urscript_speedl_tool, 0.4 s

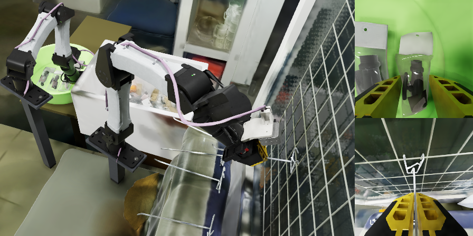R 267 603 412, 83 51 -21, -25 1 -97, 3. L -370 1248 1249, 18 92 35, 98 -14 -12, 49. Camera 1300, 9 76 64, 99 -12 0

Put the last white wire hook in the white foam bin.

speedl(in_tool([0.021, -0.003, -0.026, 0.00, 0.00, 0.00]), a=5) # right
rq_move(255) # right
speedl(in_tool([0.000, 0.000, 0.000, 0.00, 0.00, 0.00]), a=5) # left
rq_move(121) # left
